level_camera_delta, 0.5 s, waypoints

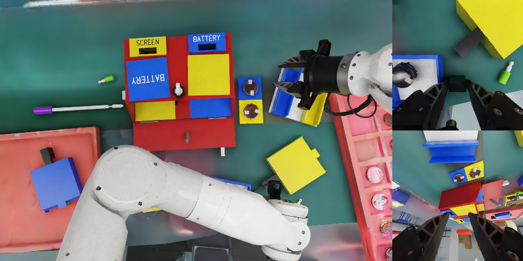R 152 674 193, -62 75 23, -34 0 -94, 41. L 129 843 -134, 0 100 0, 98 0 -18, 34. Camera 868, -5 99 9, 100 5 0

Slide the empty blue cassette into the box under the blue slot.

R500500500500500500501 L500480500500500500507
